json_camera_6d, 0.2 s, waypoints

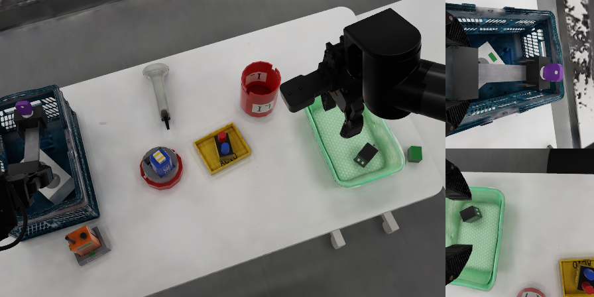R 236 -62 992, 10 40 91, -40 -83 40, 56. L -405 53 1001, -11 -22 97, 98 -16 8, 61. Camera 1166, 0 -36 -93
{"right": {"position": [0.236, -0.062, 0.992], "rotation": [-0.913, 0.401, -0.079, -0.397, -0.825, 0.402], "gripper": 0.056}, "left": {"position": [-0.405, 0.053, 1.001], "rotation": [-0.134, -0.963, -0.236, 0.985, -0.156, 0.079], "gripper": 0.061}}

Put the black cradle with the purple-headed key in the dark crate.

{"right": {"position": [0.270, -0.055, 1.010], "rotation": [-0.935, 0.354, -0.033, -0.335, -0.846, 0.414], "gripper": 0.056}, "left": {"position": [-0.404, 0.061, 1.028], "rotation": [-0.128, -0.963, -0.237, 0.986, -0.148, 0.072], "gripper": 0.020}}
